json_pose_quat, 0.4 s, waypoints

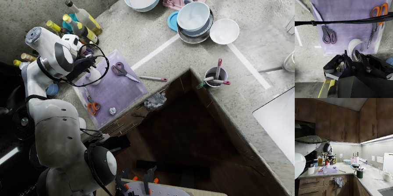R 721 316 96, -1 0 -100, -58 81 1, 38. Camera 450 -201 852, 14 26 -96, 3 -97 -26
{"arm": {"position": [0.721, 0.316, 0.096], "rotation": [0.007, 0.304, -0.953, -0.003], "gripper": 0.038}}

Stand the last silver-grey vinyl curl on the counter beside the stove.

{"arm": {"position": [0.720, 0.316, 0.087], "rotation": [0.002, 0.292, -0.956, 0.001]}}
